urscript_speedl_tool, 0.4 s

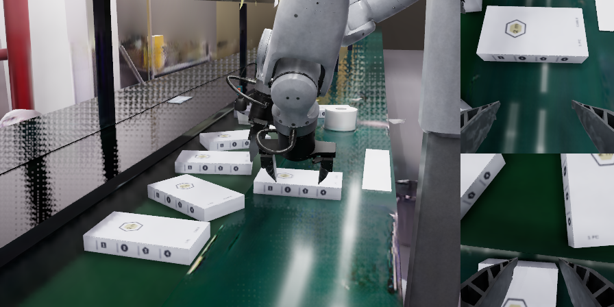R 56 331 1141, -22 97 4, 18 0 98, 45. L 132 330 947, 9 87 49, 98 1 -19, 83. Camera 397, 0 28 96, 100 0 0

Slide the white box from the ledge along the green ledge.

speedl(in_tool([-0.028, 0.045, -0.026, 0.01, 0.13, 0.00]), a=5) # right
rq_move(32) # right
speedl(in_tool([0.029, -0.005, 0.032, 0.00, 0.00, 0.00]), a=5) # left
rq_move(0) # left
